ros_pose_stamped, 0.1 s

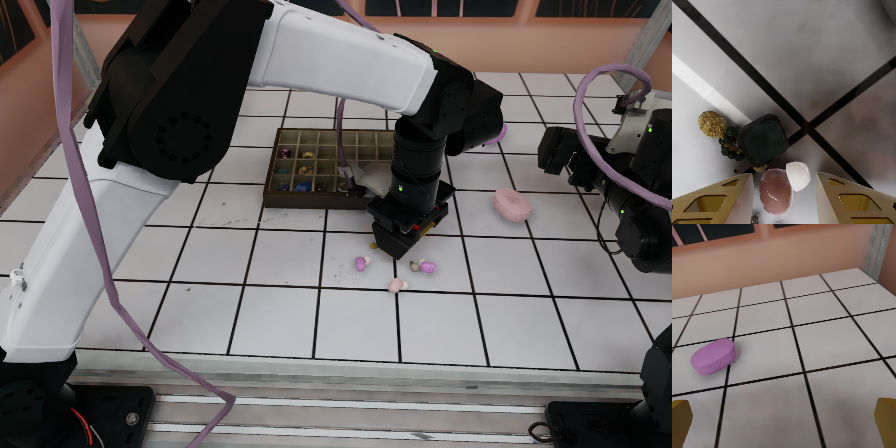R 362 -337 101, 97 -11 -22, -13 -98 -11, 93. L 250 -77 13, 1 -2 -100, 74 -67 2, 26. Camera -151 4 468, 69 3 -72, 3 -100 -1
right_pose: {position: {x: 0.3617, y: -0.3373, z: 0.1006}, orientation: {x: -0.778, y: 0.087, z: -0.622, w: 0.001}}
right_gripper: {position: 0.0930}
left_pose: {position: {x: 0.2498, y: -0.0767, z: 0.0133}, orientation: {x: 0.914, y: 0.406, z: 0.001, w: 0.010}}
left_gripper: {position: 0.0260}

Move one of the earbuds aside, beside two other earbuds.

right_pose: {position: {x: 0.3617, y: -0.3372, z: 0.1006}, orientation: {x: -0.777, y: 0.087, z: -0.623, w: 0.001}}
left_pose: {position: {x: 0.2507, y: -0.0751, z: 0.0085}, orientation: {x: 0.912, y: 0.409, z: 0.000, w: 0.004}}
left_gripper: {position: 0.0208}
